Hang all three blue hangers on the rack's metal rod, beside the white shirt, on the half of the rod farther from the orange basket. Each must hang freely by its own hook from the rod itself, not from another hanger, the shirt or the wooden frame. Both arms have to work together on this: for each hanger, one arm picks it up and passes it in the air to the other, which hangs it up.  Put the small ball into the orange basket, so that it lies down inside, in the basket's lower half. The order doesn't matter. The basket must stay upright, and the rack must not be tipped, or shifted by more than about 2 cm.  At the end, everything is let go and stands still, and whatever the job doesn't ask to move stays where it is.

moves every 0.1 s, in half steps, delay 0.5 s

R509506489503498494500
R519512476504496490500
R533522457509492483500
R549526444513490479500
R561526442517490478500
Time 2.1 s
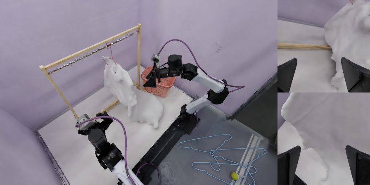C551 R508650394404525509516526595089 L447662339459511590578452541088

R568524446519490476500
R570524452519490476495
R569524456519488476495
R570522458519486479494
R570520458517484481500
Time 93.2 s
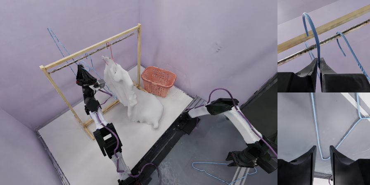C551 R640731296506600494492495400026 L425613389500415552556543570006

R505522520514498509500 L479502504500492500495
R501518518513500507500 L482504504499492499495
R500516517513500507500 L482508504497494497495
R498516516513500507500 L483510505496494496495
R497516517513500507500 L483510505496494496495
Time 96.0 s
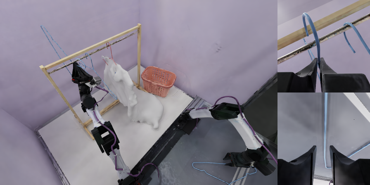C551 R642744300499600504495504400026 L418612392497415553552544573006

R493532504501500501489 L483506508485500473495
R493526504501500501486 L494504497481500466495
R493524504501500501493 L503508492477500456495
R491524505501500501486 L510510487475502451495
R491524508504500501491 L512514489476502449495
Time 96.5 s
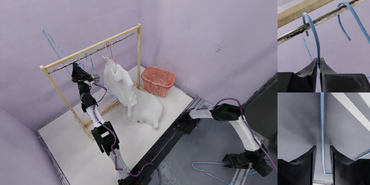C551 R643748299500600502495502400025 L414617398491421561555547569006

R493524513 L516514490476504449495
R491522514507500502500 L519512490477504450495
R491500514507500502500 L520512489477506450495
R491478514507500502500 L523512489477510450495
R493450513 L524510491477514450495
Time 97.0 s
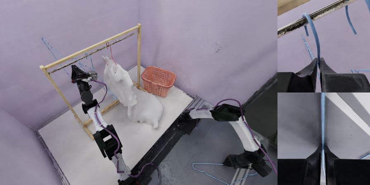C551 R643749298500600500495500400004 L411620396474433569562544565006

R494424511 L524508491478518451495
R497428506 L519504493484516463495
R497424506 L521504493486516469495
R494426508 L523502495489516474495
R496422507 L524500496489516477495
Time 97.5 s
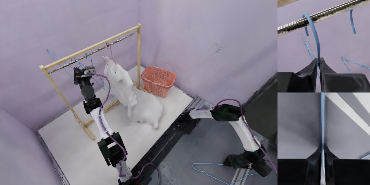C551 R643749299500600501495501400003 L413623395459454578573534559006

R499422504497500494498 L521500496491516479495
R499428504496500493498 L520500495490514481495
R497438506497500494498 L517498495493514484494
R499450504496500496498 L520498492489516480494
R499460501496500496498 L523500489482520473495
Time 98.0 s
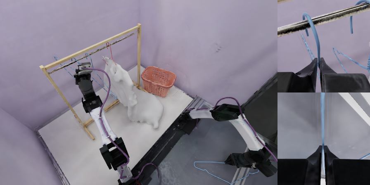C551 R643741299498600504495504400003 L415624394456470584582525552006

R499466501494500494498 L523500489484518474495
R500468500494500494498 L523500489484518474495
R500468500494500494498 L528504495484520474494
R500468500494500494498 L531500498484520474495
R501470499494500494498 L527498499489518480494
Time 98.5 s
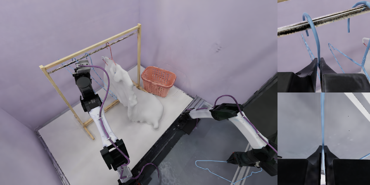C551 R643735299498600505495505400003 L417625393457480588586520546006

R501478499496500496498 L523498500495514486495
R501490499 L521498502500512492495
L515496505503510494494
R500508500 L514494506504508496495
R500506500 L514494506504508496494
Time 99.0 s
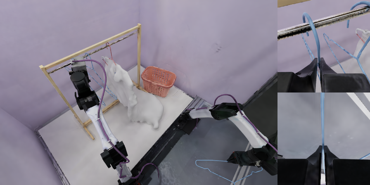C551 R643732300498600504495504400003 L418626391460497592591513540006

R500506500 L513494504503508497494
R500506500 L510494504503506500494
R500506500 L507494502
R500506500 L504494501
R500506500 L501494501
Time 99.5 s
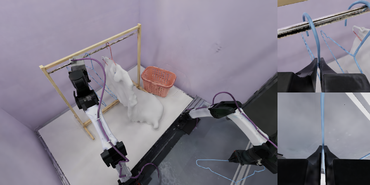C551 R643729300500600502495502400003 L420626390462501593592510537006

R499506499 L500494500
R500506500 L500494500
R500506500 L500494500
R500506500 L500494500
R500506500 L500494500
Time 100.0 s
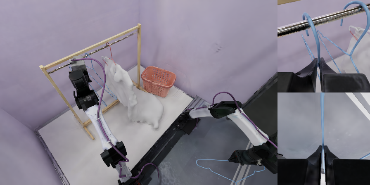C551 R643729300500600502495502400003 L421626391465501594593508535006

R500506500 L499494499
R500506500 L499494499
R500506500 L499494499
R500506500 L499494499
R500506500 L500494497
R500504500 L499496499
L500496497
L500496497
L500496497
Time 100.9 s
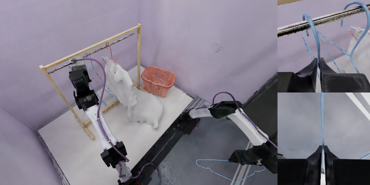C551 R643730300500600502495502400003 L421626391465500594593508535006

L501496499
L501496499
R484498498497506497498 L501496499500500500526
R469494499494510497498 L500496497500500500526
R441492502490520496498 L501496499500500500523
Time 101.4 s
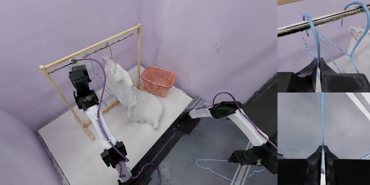C551 R643730300500600503495503400003 L421626391465500594593508535006

R419480503483528494498 L501496499
R407462498473532490498 L506492492
R408452491469534488498 L507486482
R413458487466532491498 L516478462
R413470487468532492498 L525468442
R408480488469532497498 L535464421
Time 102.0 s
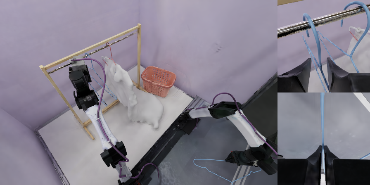C551 R638734301499600504491504400003 L421626391465500594593508535031

R405480488468532498498 L537470409
R404476484465532498498 L534490423
R406474483463532499498 L527506444494504494500
R406474483463532502498 L528524457490506490500
R404476484465532504498 L532540458485506484500
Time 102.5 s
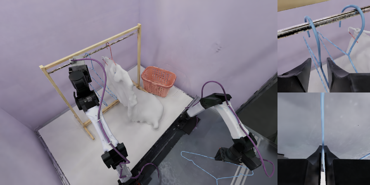C551 R621729302504600492471494404003 L423623387465499594593509535031

R403478485463530505498 L542550454482508481500
R401478487465530506498 L553546449483508480500
R401476487463530508498 L559546446483510477506
R401474484462530509498 L559550449484510474506
R400474485462528512498 L557556453482510473506
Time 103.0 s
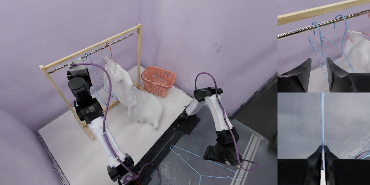C551 R604728301504598479454483413003 L429614374465494593593510536031

R398474487460528513498 L555566456481510471500
R398472487462528515498 L553570457481508471500
R398470487460528516498 L555570456481508471500
R396466487460528516498 L553570454481508471500
R396464487459528518498 L553568454479508473500
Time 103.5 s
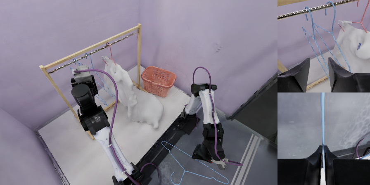C551 R587727301497593465438471427003 L438617363468501595595507532036

R394460488459528520498 L552572456478508471500
R397458488459526520498 L550576457476508473500
R396456489459526523498 L547584460475506471505
R395452492459526523498 L547588460474506470505
R395448492457524525498 L549588461472506471505
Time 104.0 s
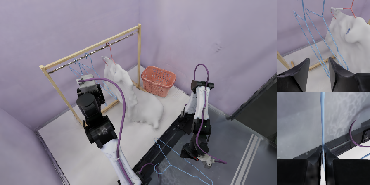C551 R567726302484586451426457448003 L449623352472511595596498528038

R397442494457524525498 L546588461472508471500
R398438492456522526498 L547590463472508471500
R400434494454522527498 L549592464472508471500
R403432494456520529498 L549590461472508471500
R402430497456520529498 L549588461472508471500
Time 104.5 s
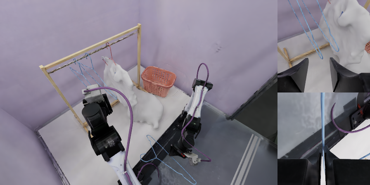C551 R550725303470577443422446468003 L457630343476520595596492526042

R402430497457518530498 L550586460472508471500
R404432498458516529498 L550586460471508470500
R405436502461516529498 L552586459471508470500
R408432505461516529498 L555584459471508470500
R415430507463514530498 L553582460474508470500
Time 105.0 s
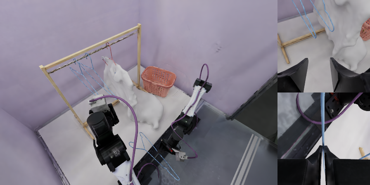C551 R530719306451561437425434495003 L465641333481533592596485525043

R426430507465512530498 L547576466474508470500
R439434506468508528498 L539568471476506473500
R459444501474504522498 L529550481481504477500
R467448501476504521498 L526546484483504480500
R472452499478504518498 L524542485483504480500
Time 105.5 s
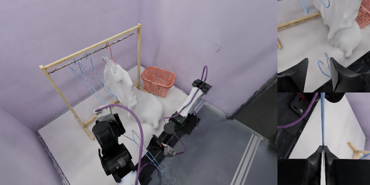C551 R512712308437543435434427516003 L473651324486544589595479525043

R472456502478504518498 L524540485485504481500
R472460505480504517498 L523538486485504481500
R474460505481504515498 L521536488488502481500
R477458505481504515498 L520536489488502481500
R479458504481504515498 L520536489488502481500
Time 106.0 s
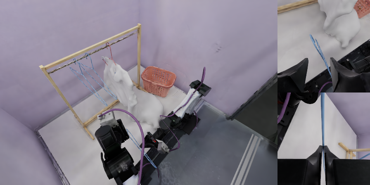C551 R503707310430531435441424527003 L478658320491551586593474525043

R479458504481504515498 L520534489486504483500
R483462502484502512498 L519530493488504484500
R489464503487502512498 L516526496489502486500
R493466501488502511498 L513524496490502487500
R494466500488502511498 L511522497490502487500
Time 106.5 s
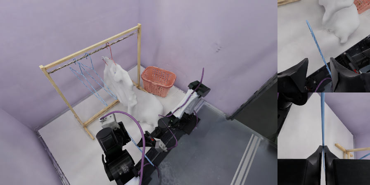C551 R499705311428525435445423532003 L480661318494554584593472525043

R494466500488502511498 L509522497490502487500
R494466500488502511498 L509522497490502487500
R494470500490502510498 L508520500492502489500
R496476501491502508498 L504516501493502490500
R499484501494500506498 L503508503494500494500
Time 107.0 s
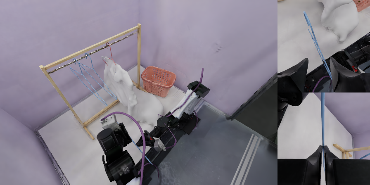C551 R497704312427522436447422534003 L482662316495555584592470525043

R500492503 L500504503
hold
R503504503 L499496499
R503504500 L499496499
L499496499
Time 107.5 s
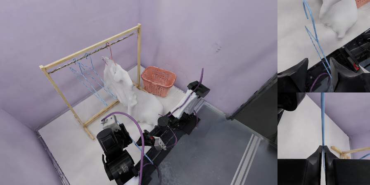C551 R496700311426516435450422538003 L483665316499558581591467525043

L497496500
L496496499
L496496499
L499496499
L499496499
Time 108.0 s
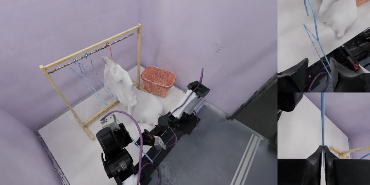C551 R496700311425514435451422539003 L483665316500559581590465525043

L500496500
L500496500
L499496501
L499496501
hold
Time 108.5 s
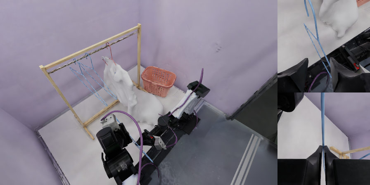C551 R496700311426514435451422539003 L483665316499559580590466526043

L500496500
L500510514504500499500
L498524530506496494500
L495538541506494494500
L491548551504492493500
L483540555506488494500
L482532553509488497500
L484522546509488497500
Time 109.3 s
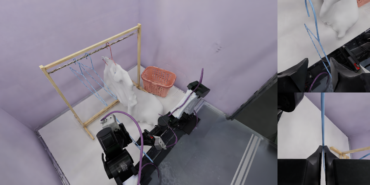C551 R496700311426514435451422538003 L483666316499559581591466526043

L484518541507490499500
L485514536506492500500
L488514531503494500500
L490518529
L491518525
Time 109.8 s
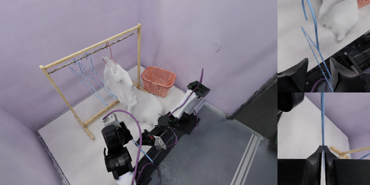C551 R496700311426515435451422538003 L483674323500558581589462526043

L491522525
L492524524
L494522523
L494520520499498499491
L494516514499498499491
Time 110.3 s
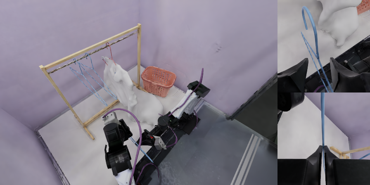C551 R496700311426515435451422538003 L482675328498555583588462527043

L494516511499498499493
L496516510
L494516508
L496514507
L497508506500498500465
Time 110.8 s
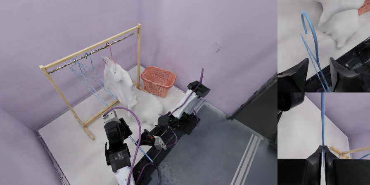C551 R496700311426515435451422538003 L482676330498555583588462527038

L497502503500498500465
L500498500501498501477
L501496499500500500495
L501496499500500500495
L501496499501500499495
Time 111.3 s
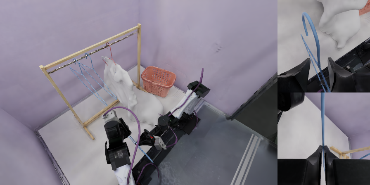C551 R496700311426515435451422538003 L481678331498556583588461528035

hold
hold
hold
hold
hold
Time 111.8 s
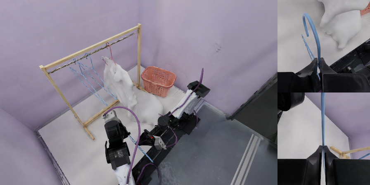C551 R496700311426515435451422538003 L481678332498556583588462529006

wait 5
R500498500500500500524
R500498500500500500524
R500498500500500500521
hold
hold
hold
hold
R503500503
R508500506
R521498519
